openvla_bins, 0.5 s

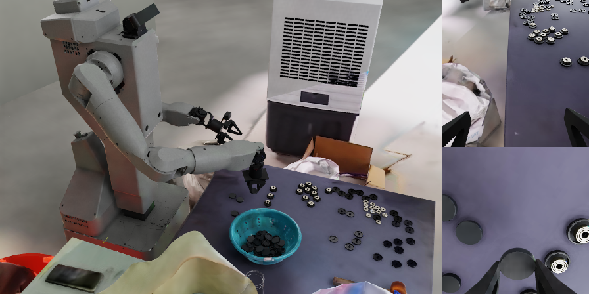R 146 185 1928, -1 77 64, 99 -9 13, 32. L 77 -44 2126, 87 50 -5, -36 54 -76, 89. Camera 1307, 0 -83 -56

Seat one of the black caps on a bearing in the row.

171 116 142 138 121 125 73 128 128 128 128 128 128 253
